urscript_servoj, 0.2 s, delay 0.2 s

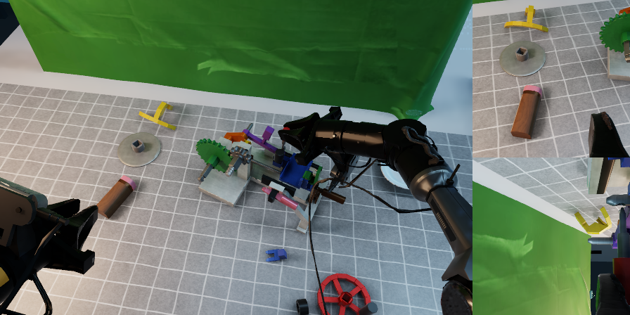R joints 8 127 -105 69 47 92, 531 -41 142, 39 78 -50, -90 44 -1, 13. L joints -12 44 -40 3 32 -3, 264 241 235, 83 -16 -54, -20 -98 -3, 24. Camera 93 -7 661, 57 9 -82, 16 -99 0
servoj([0.1380, 2.2150, -1.8406, 1.2015, 0.8122, 1.6025]) # right
rq_move(221) # right
servoj([-0.2145, 0.7720, -0.6904, 0.0524, 0.5544, -0.0594]) # left
rq_move(194) # left

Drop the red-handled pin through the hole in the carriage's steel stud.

servoj([0.1407, 2.2423, -1.8222, 1.2337, 0.7923, 1.5589]) # right
rq_move(255) # right
